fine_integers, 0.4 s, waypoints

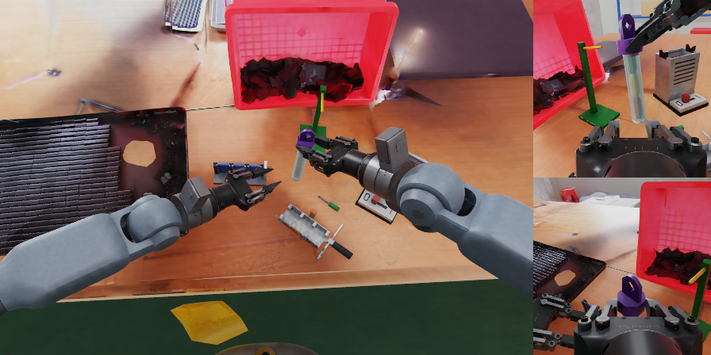R 552 -111 226, 65 55 -53, 58 -81 -12, 37. L 518 -42 138, 47 -79 -39, -87 -49 -7, 35. Camera 155 0 901, 43 -3 -90, -5 -100 1
55155,-11115,22581,-23535,-6712,-12366,3681,51771,-4206,13783,19295,-11897,13292,3523

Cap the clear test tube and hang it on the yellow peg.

59340,-14174,19653,-23661,-6507,-12400,0,53612,-3045,13050,19677,-13753,11802,3627
